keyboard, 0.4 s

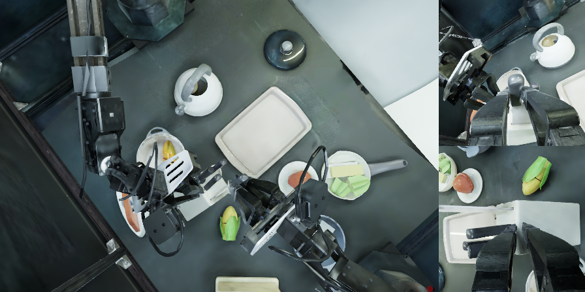R -42 621 -14, 62 75 -23, -73 44 -53, 5. L 32 545 5, -69 29 67, 70 50 51, 9. Camera 766, 0 99 13, 100 0 0

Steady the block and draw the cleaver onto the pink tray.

R> a5 r31 k1 e1 j1 x2 L> d33 r7 w26 k16 e2 j1 x9
